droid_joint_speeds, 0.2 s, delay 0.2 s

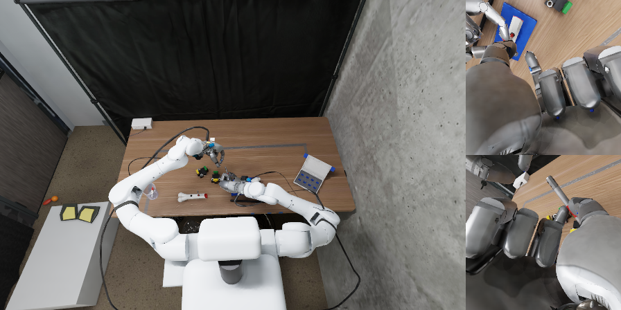R joints -34 -51 -42 -147 -138 56 -1, 457 9 198, 98 9 -20, 13 -97 19, 4, tips -55 -157 227, -54 -168 228, -30 -144 134, -9 -147 131, 10 -154 123. L joints -12 57 65 -123 3 25 -57, 481 50 265, -35 -2 -94, 91 -25 -33, 16, tips -58 155 221, -57 179 223, -30 153 127, -9 155 123, 10 161 115. Camera -190 -2 1392, 54 -2 -84, -5 -100 -1

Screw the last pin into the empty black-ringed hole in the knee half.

[0.03, 0.03, -0.13, 0.01, -0.14, -0.07, 0.00, 0.98, 0.000, 0.000, 0.000, 0.000, 0.000, 0.000, 0.000, 0.000, 0.000, 0.000, 0.000, 0.000, 0.000, 0.000, 0.000, 0.00, 0.00, 0.00, 0.00, 0.00, 0.00, 0.00, 0.81, 0.000, 0.000, 0.000, 0.000, 0.000, 0.000, 0.000, 0.000, 0.000, 0.000, 0.000, 0.000, 0.000, 0.000, 0.000]
